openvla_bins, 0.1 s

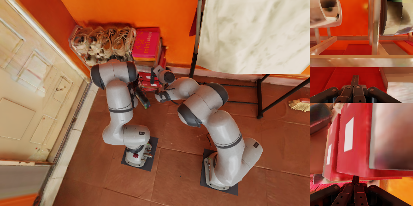R 39 -223 1240, -15 -21 97, 7 -98 -20, 0. L -141 -242 1272, 39 -86 33, -12 -40 -91, 0. Camera 1326, -12 -41 -91

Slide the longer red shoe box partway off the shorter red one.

127 133 125 128 128 128 0 128 133 125 128 129 129 0
